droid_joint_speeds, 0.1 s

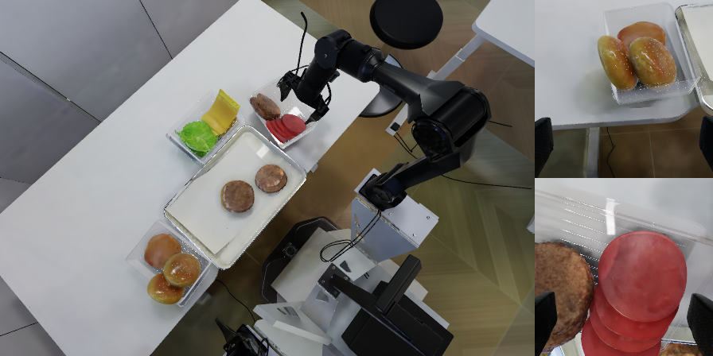R joints -8 94 -69 15 64 76, 331 -276 93, 14 20 -97, -99 1 -14, 89. L joints -6 -1 -27 5 69 -6, 94 293 155, 80 4 -60, 0 -100 -7, 100. Camera 143 42 745, 16 -17 -97, -73 -68 0

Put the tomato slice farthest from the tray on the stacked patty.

[-0.05, 0.16, -0.02, 0.12, 0.08, 0.40, 0.11, 0.00, 0.00, 0.00, 0.00, 0.00, 0.00, 0.00]
